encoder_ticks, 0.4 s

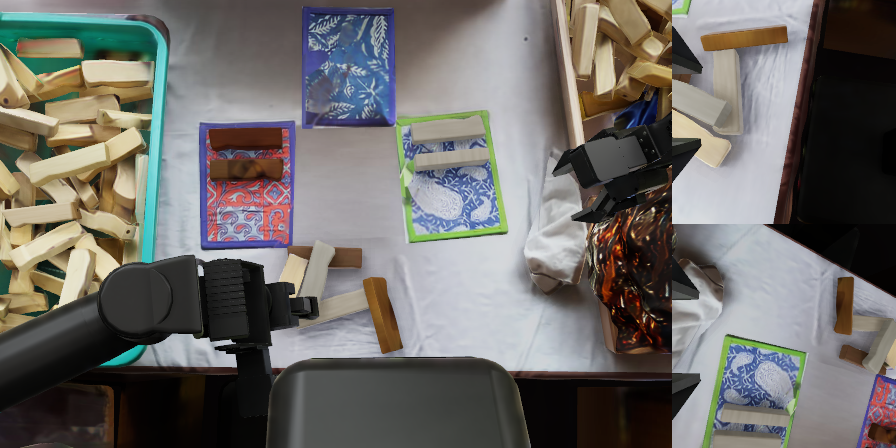R joints -26 -63 42 -99 0 2 79, 374 -276 194, -15 41 -90, 94 34 -1, 55. L joints -19 54 -63 -124 -53 -19 -64, 221 95 117, 2 -29 -96, -13 95 -29, 49. Camera 146 33 1171, 19 0 -98, 0 -100 0
1750,1335,2523,920,2049,2076,2950,55,1827,2667,1334,634,1447,1830,1317,49

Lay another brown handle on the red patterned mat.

1750,1335,2523,920,2049,2076,2950,55,1898,2471,1289,714,1287,1963,1327,51
